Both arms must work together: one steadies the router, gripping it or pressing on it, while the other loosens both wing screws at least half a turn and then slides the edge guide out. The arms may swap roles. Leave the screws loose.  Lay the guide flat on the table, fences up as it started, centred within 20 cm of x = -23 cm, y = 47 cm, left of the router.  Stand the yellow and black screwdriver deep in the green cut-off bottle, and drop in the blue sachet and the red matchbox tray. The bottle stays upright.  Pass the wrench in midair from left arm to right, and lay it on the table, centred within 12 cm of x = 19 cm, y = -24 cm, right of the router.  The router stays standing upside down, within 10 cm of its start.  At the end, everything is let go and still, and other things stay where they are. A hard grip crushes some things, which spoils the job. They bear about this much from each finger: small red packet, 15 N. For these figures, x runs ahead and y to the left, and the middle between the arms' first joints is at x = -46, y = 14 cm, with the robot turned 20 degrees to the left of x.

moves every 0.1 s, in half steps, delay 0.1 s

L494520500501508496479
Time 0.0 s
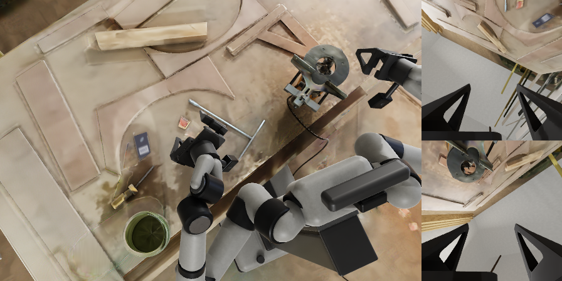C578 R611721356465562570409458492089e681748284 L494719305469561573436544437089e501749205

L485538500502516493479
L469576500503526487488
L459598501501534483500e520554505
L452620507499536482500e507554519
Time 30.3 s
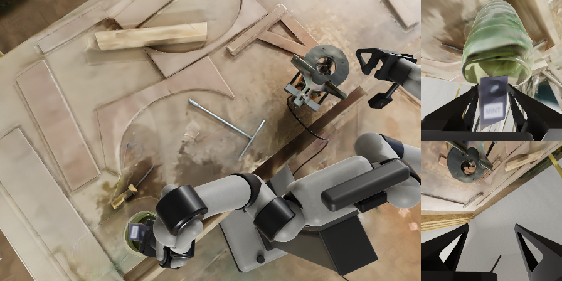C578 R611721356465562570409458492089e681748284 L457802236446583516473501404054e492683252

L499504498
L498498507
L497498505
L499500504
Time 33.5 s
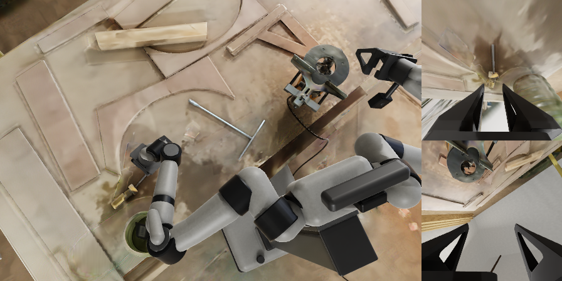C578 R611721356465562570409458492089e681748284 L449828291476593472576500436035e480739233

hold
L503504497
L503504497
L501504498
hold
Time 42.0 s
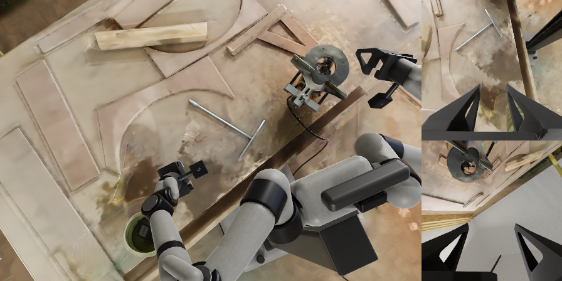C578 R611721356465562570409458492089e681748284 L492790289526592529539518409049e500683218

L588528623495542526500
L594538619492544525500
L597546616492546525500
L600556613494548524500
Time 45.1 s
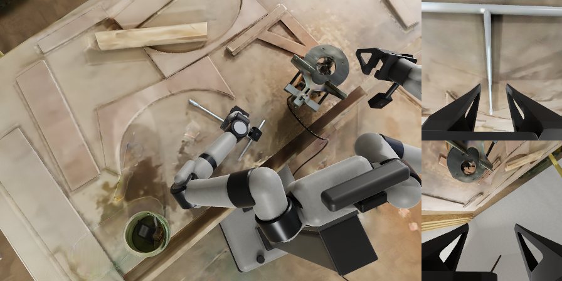C578 R611721356465562570409458492089e681748284 L527848339482598509448498415049e493755267

L503516510
L502512508
L501504510504500499460
L499500511504500499460
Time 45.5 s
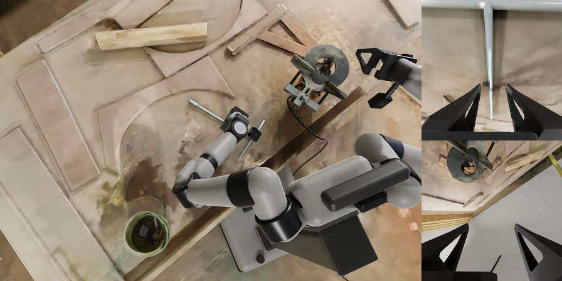C578 R611721356465562570409458492089e681748284 L527851339482598509448498415036e494756268

L499500511504500499464
L499498511504498499484
L498500509504498499494
L498500509504498499494
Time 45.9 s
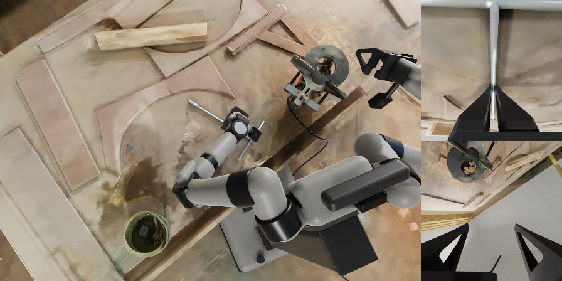C578 R611721356465562570409458492089e681748284 L528851340482598509448499415007e494757268

L500500506502500499494
L500500506
L499500504
hold
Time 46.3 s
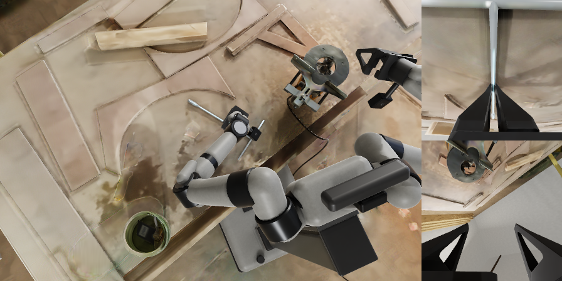C578 R611721356465562570409458492089e681748284 L527851340482598510448499415007e494757268

hold
hold
hold
R500500500500500500460 L500476500
R500500500500500500460 L500454500
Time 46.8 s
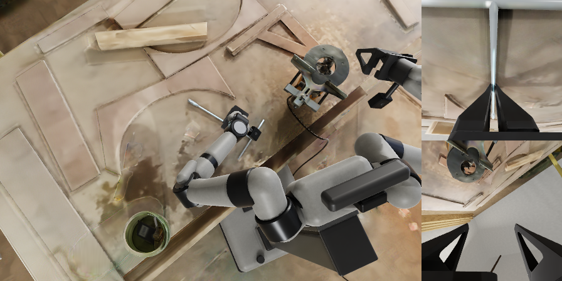C578 R611721356465562570409458492076e681748284 L527851340482598510448499415007e493755267

R500500500500500500465 L506412498505502482494
R500500500500500500485e495512512 L511378503509504466494
Re494514514 L514358506517506448494
L519354507520508436494e453430428
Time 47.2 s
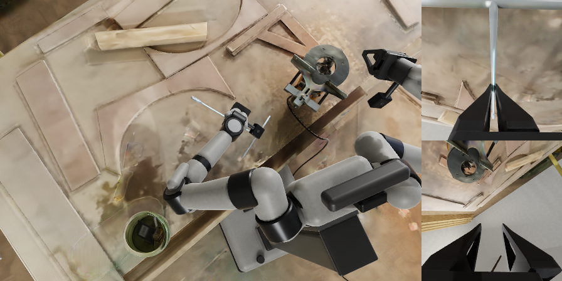C578 R611722357466563570409459492040e681749285 L531830341506598517448517416007e486746261

R491506498491496507500 L532356502520510430494e464446431
R484516500478492512500 L545368491519510428494
R468528505460484521500 L560378485516512425494
R458534506450478529500 L561374495518512424494
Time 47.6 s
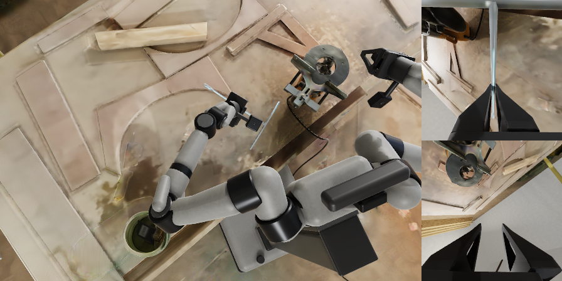C578 R609723356457568560413451493040e681748288 L540803342554579529461554425007e481737251

R447542504441474535500 L560374506520510424494
R445542505437472536500 L560380506520508424494e507546494
R445544505434472537500 L565386503518510424494e516570500
R445542503435472537500 L573382500519512420494
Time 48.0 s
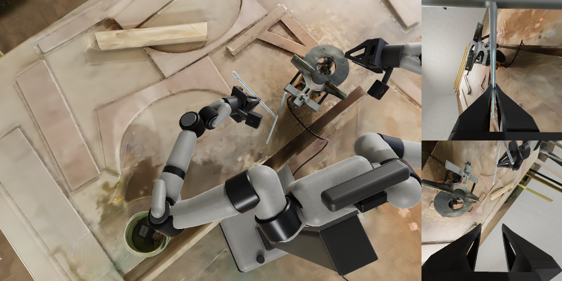C578 R599732358432570519429430505040e682744295 L551777344587537533491577437007e482742250

R444542501437472536500 L573376500522512421494
R445540503437472536500 L560374508522510423494
R447538502437472536500 L552386506521510434494e549586528
R449538502437472536500 L543400505517508443494e553580527
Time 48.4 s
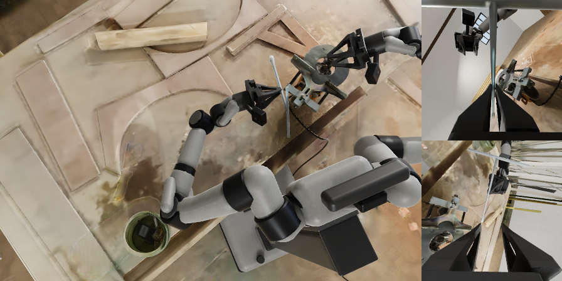C578 R588740359416548477447420527040e681737306 L563755345595486528528581448007e488756254

R452532501448476529500 L531428498512508459494
R454528498456478523500 L522450496507506473494
R446518486471484516500e459424578 L512472497504504486494
R437522476480490510500e458428566 L507484496502504491494
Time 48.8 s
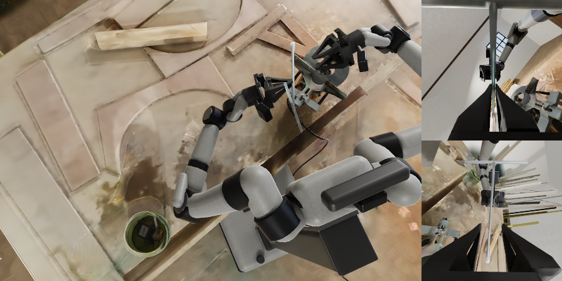C578 R579748359413519455458424549040e675729319 L567745346591466524542577452007e494765257

R438506465496492501500 L503492495
R441488467502494501500 L503492495
R461510471 L504490493
R469514478e485476514 L504492493
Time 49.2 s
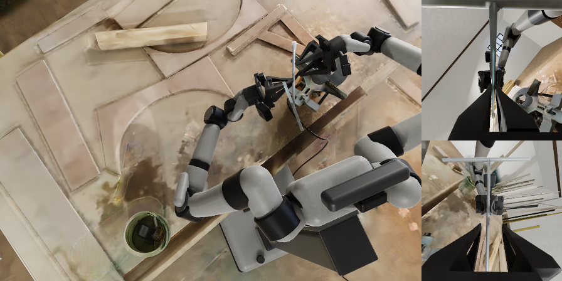C578 R568748353414517451458423548040e670722326 L567745346590465524543576452007e494766258

R484508488499500498461e489476511 L503496495
R496502493501498498461 L503498497
R500492500502500499475 L501498498
R502496499500500500494
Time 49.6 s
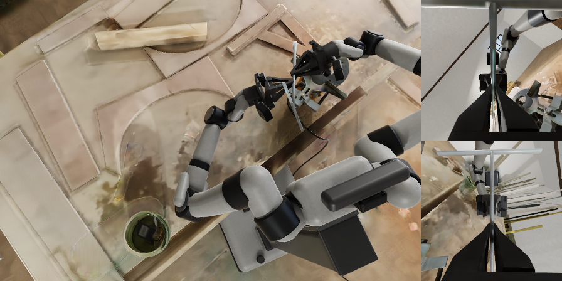C578 R566750352414517451457424549007e669720328 L567745346590464524543576451007e494766258

R502496499500500500494
R502496499500500500494
R501496498
hold
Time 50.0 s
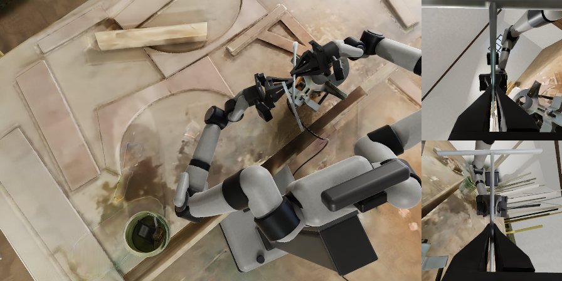C578 R566750351414517451457424549007e669720328 L567745346590464524543576451007e494766258

hold
hold
hold
L500502500501498502518
L501502502501498502518
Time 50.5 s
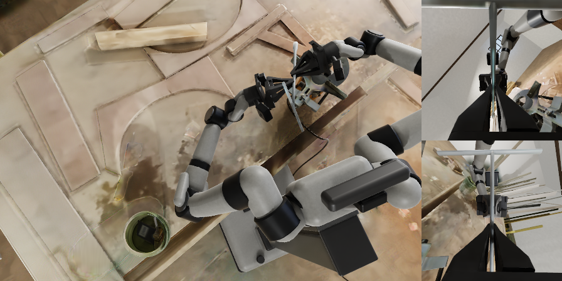C578 R566750351414517451457424549007e669719328 L567745345590464524543576451008e494766258

L500500500500500500515
hold
hold
hold
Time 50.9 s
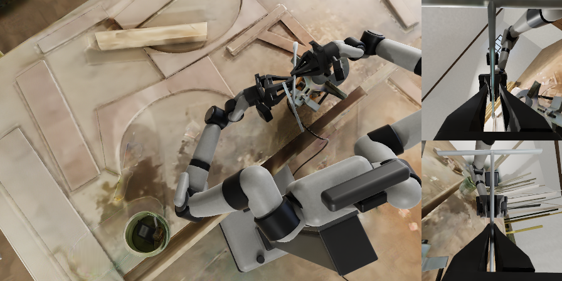C578 R566750351414517451457424549007e670720327 L567745345590464523543576452023e494765257

hold
R518496512 L478508496
R537494523 L457516489
R558494544491518498494 L454530484495498505477
R568496556483534499494 L461542486491498511477
R568500556477542500494 L507550488479498520489
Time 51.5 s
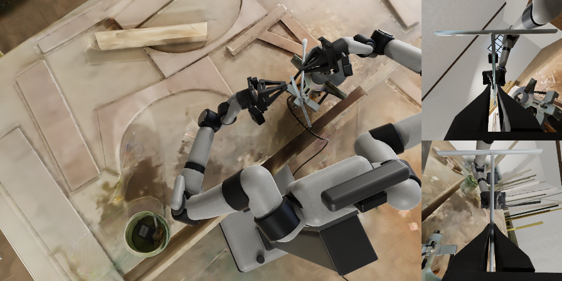C578 R576751358411518459459429557007e674726320 L561749343591467524541576450000e492763255

R553496539482534503494 L519532495484498517500
R565502548476544503494 L546534493479498520500e494494479
R586526563466556497494 L568544506466496526500e496496487
R608546574456568498494 L593556513453496532500
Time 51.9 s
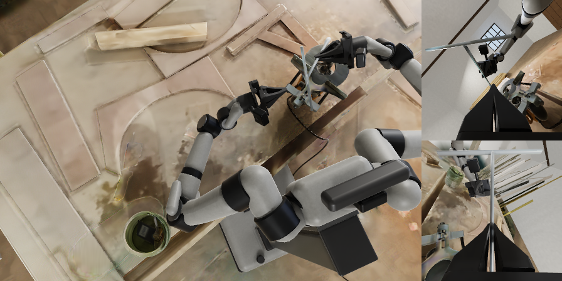C578 R589750370402515487480439577007e681747301 L568757344594487533532571437000e490760252

R607568572453568494494e488576397 L597550521451498532500
R603560573457568495494e483562417 L592538532453496532500
R599562572463568494494 L593526543454498529500
R601566571465568493494 L596524546454500527500
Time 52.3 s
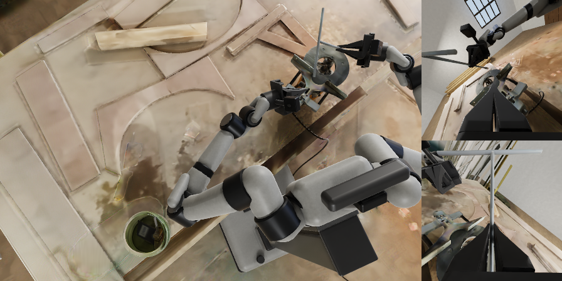C578 R610764384406521528520467592007e679760284 L587769350591521535521549415000e492759260

R595584567460568492494 L594518553455500525500
R597594564459568493494e482530486 L593520557453498526500
R594594563460566492494e478534504 L591522560454500527500
R586592563463566494494 L595516559456502529500
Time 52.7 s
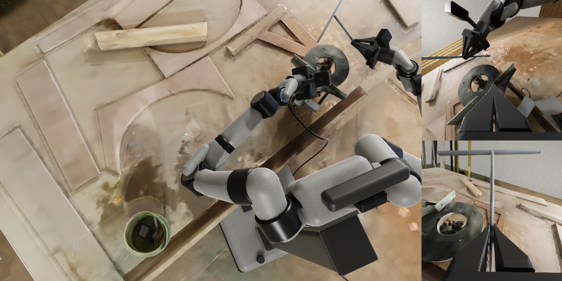C578 R630784397429539559561492579007e677763281 L603776362584549525517521404000e504758283

R582592562464564491494 L586516557463500531500
R583598560464564491494 L582518550468498534500e615448607
R573606552463564494494 L562514535479498529500e591456574
R568604552465564493494 L543508521489500522500
